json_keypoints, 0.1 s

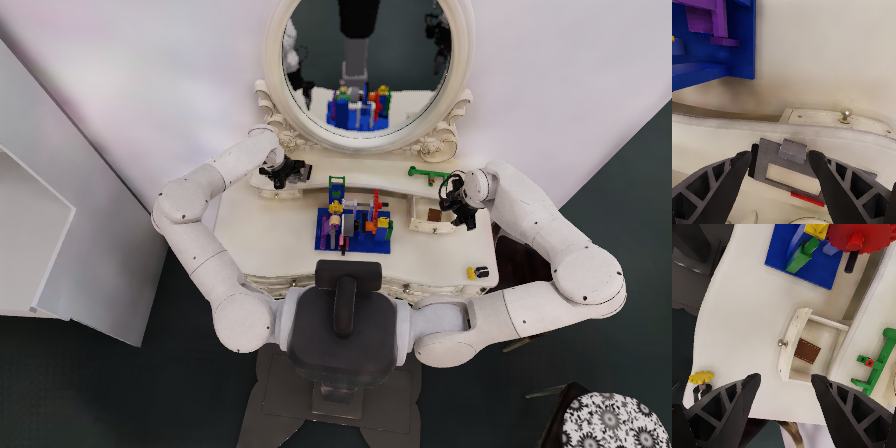R 387 -307 232, 19 10 -98, 94 28 21, 46. L 542 194 152, 23 -19 -95, -10 97 -22, 50. Camera -199 12 1242, 47 2 -88, 6 -100 1
{"right": {"points": [364.6, -319.0, 349.6, 356.4, -316.4, 225.4, 418.6, -297.7, 239.4]}, "left": {"points": [514.6, 217.2, 266.9, 538.7, 228.2, 144.8, 545.4, 160.1, 160.1]}}

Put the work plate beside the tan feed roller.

{"right": {"points": [364.7, -318.9, 349.6, 356.3, -316.5, 225.3, 418.7, -297.5, 239.4]}, "left": {"points": [518.0, 211.9, 269.1, 545.9, 230.9, 148.8, 546.4, 162.1, 158.1]}}
